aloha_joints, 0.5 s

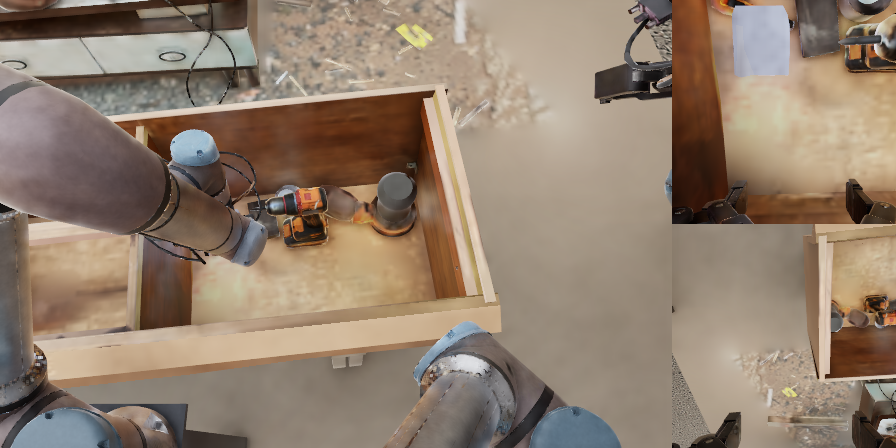R joints 46 -126 110 -96 -70 -41, 378 -367 829, 49 -1 -87, -1 100 -1, 88. L joints 64 -52 126 -153 -97 151, 409 220 249, -25 -1 -97, 7 -100 -1, 80. Camera 10 -33 1312, 40 2 -92, 0 -100 -2
[1.110, -0.900, 2.207, -2.662, -1.688, 2.632, 0.91, 0.795, -2.208, 1.925, -1.668, -1.223, -0.713, 1.00]

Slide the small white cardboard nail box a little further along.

[1.101, -0.923, 2.218, -2.651, -1.690, 2.624, 0.92, 0.795, -2.208, 1.925, -1.668, -1.223, -0.713, 1.00]
